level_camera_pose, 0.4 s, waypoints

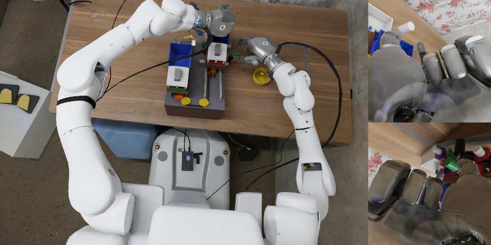R 234 876 478, -31 92 23, -12 20 -97, 32, tips -63 -140 236, -59 -182 237, -29 -143 139, -8 -144 134, 11 -149 126. L 143 780 571, 15 51 85, 99 -7 -14, 35, tips -66 144 221, -65 190 222, -33 153 124, -12 156 120, 8 161 112. Camera 1037, 0 98 20, 100 0 0
R559719369469592523488520403032t500500500i500500500m500500500r500500500l500500500 L536695393515551585599493486035t500500500i500500500m500500500r500500500l500500500

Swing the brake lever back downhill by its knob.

R557722370469592523488520403034i500501500 L536695393515551585599493486038t500501500
